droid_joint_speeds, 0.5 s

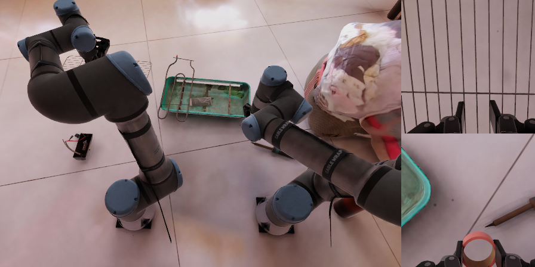R joints -55 -73 -134 -62 90 78, 346 -199 127, 1 0 -100, -69 -73 0, 39. L joints -56 -106 -91 -73 90 127, 563 501 192, 0 0 -100, -100 6 0, 32. Camera -187 25 985, 49 0 -87, 3 -100 1

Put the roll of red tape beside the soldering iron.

[-0.05, 0.23, -0.40, 0.17, 0.01, -0.52, 1.00, 0.00, 0.00, 0.00, 0.00, 0.00, 0.00, 1.00]
